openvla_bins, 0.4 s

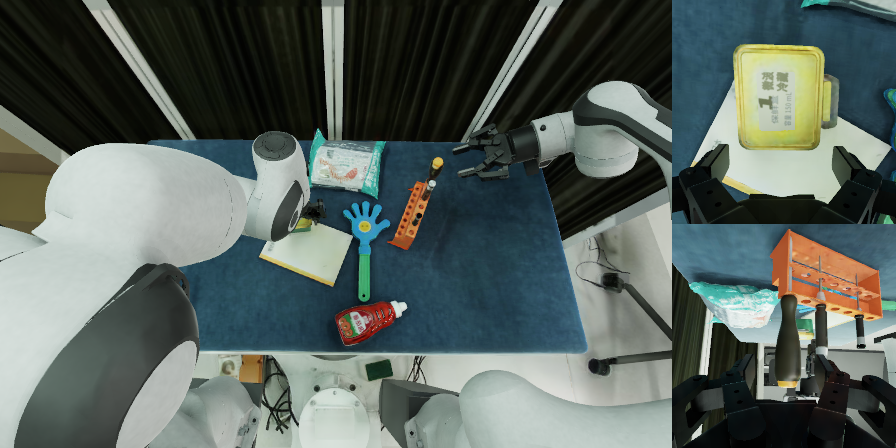R 300 -149 813, -89 22 39, 8 93 -35, 52. L -97 -2 855, 1 38 92, 99 -10 4, 85. Camera 872, 0 -38 -93

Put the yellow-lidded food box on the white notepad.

128 128 128 128 128 128 156 127 135 144 128 128 128 255
